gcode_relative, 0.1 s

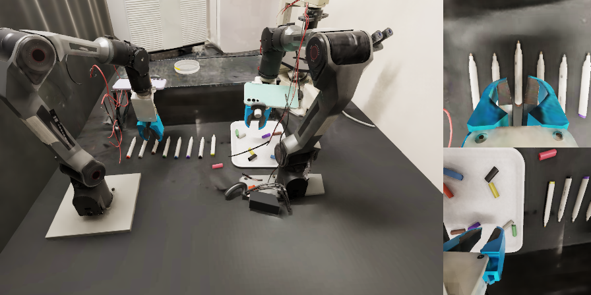R 234 -211 68, 14 10 -99, 22 97 13, 28. L 244 136 38, 22 -2 -98, -12 -99 -1, 29. Camera -499 -22 569, 78 -8 -62, -11 -99 -1

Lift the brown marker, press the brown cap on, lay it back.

T1 G91 G1 X0.5 Y-6.6 Z-1.0 A-1.9 B0.2 C10.6 S27.0
T2 G91 G1 X0.0 Y0.0 Z0.0 A0.0 B0.0 C0.0 S28.0
